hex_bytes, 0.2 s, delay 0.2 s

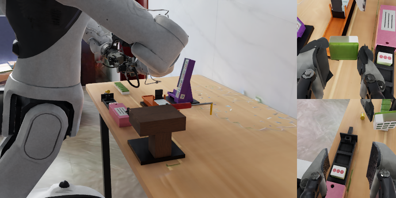R -100 269 1216, -54 29 79, 83 5 55, 51. L -98 280 1322, 54 28 -79, -83 6 -55, 34. Camera 442, 0 31 95, 100 0 0

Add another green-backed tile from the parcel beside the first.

77A7C58417AF68483B90B7337837D67A064D837FFF
